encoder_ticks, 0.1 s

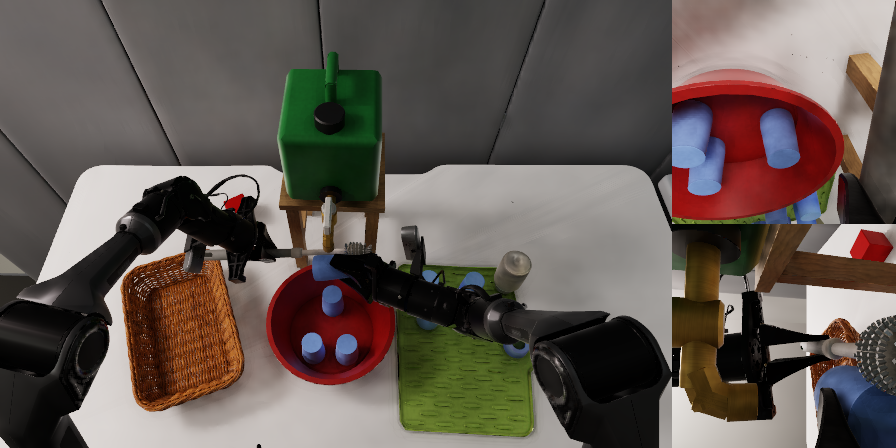R joints 19 112 -46 -55 -60 107, 358 0 192, 43 88 -19, -1 -21 -98, 35. L joints -10 106 -81 -28 56 -83, 395 130 164, 12 -45 -89, 99 -2 15, 14. Camera -6 -23 896, 54 4 -84, 5 -100 -2
2266,3326,1526,1426,1365,3271,35,1931,3255,1125,1728,2691,1104,14

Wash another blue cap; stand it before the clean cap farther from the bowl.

2266,3326,1526,1426,1365,3271,0,1951,3241,1140,1719,2684,1131,0
